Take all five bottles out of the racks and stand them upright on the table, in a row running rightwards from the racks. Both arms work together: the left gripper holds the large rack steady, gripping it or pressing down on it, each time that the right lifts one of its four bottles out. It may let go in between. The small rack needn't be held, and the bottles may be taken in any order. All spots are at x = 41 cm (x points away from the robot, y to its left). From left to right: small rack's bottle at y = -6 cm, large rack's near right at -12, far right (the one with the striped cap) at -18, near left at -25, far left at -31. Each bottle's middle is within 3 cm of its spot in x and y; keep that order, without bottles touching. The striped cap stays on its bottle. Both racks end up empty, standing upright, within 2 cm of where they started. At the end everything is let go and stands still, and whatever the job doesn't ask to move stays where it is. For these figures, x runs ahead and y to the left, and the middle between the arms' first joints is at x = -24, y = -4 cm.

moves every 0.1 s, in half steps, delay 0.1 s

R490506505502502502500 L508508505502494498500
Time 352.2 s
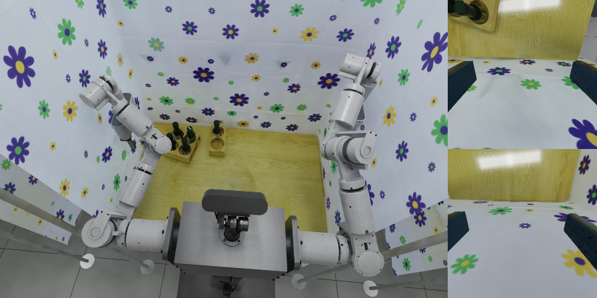C559 R615720403503600502509498600094e580662348 L407736407498600500495500400095e444701376

R480514506502504504500 L517520509502488496495
R455528516507508512500 L529534518503476492484
R436540523509512515500 L538546527505466488485
R410554531514518521492 L541554531507464485480
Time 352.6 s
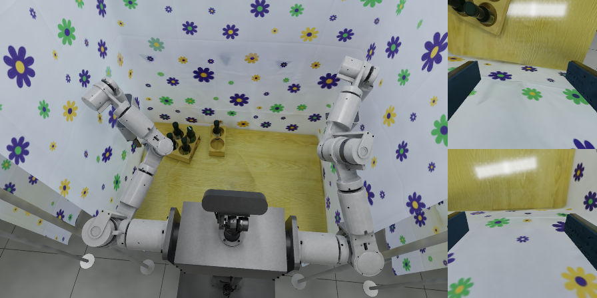C559 R607725406495600507516494599094e576662346 L412741411503600504513504401081e446705375

R395564538518522527492e450496470 L541556531507462485484e525532488
R387566541518522529491e457484463 L537556531507460485479e525534488
R389564539518522529494 L535554531507462485484
R389566539520524531493 L531554532507462485479
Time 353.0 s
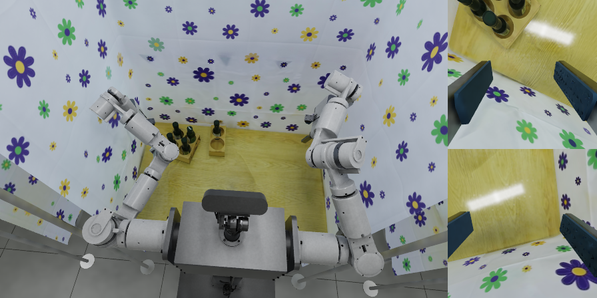C559 R583739415477594523535486593084e567660340 L420752419512598514543507410056e451712373

R391564541520524531494 L529554532507460485484
R391564541520524531493 L524556530507460485480e509564489
R389566539520524531495 L520556531507460485485e499576492
R391566539520526531493 L515558533507460485479
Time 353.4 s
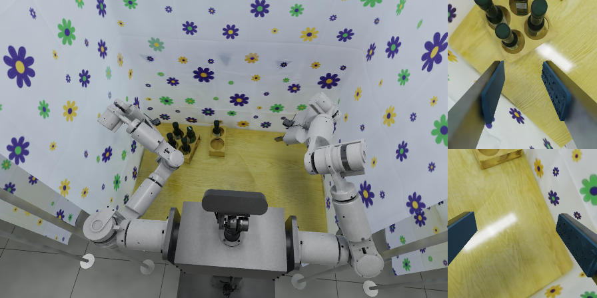C559 R559752424462582544555482582077e564657336 L425762426517595524569506428032e453723370

R393568540519526533494 L511558533507460485483
R393570538519526533492e511522537 L508554529507464487484e497570484
R393570538519526533494e508538550 L504552528507468487489e495568482
R397570538517528533493 L503540518503478492489
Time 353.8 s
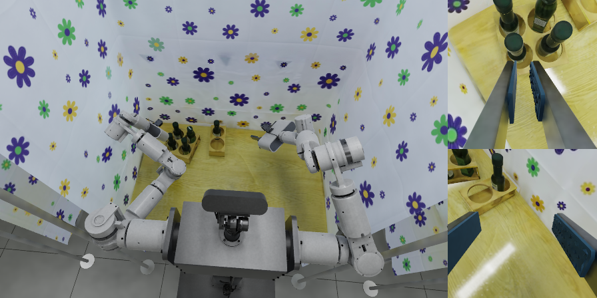C559 R535763433454562563572484567068e564662341 L427772433519592536587502450008e453735368

R397572540516528531494 L503526510500488496493
R395572538516524531493e508600576 L502514502e484532499
R399572538514524531494e512624577 L502508498e474538502
R424560528510520525495 L500508496
